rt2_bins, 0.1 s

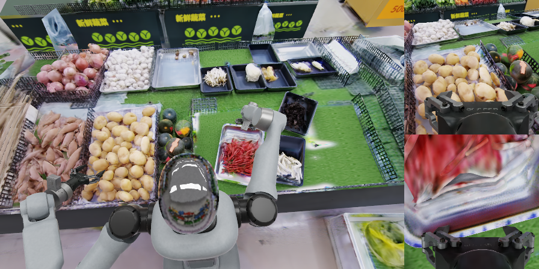R 656 -367 -4, 29 -8 -95, 48 87 7, 102. L 297 474 285, 76 -29 -58, -35 -94 1, 102. Camera -145 -23 1237, 53 -3 -85, -7 -100 -1

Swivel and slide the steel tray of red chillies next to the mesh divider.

0 125 129 128 128 128 128 0 128 128 128 128 128 128 0
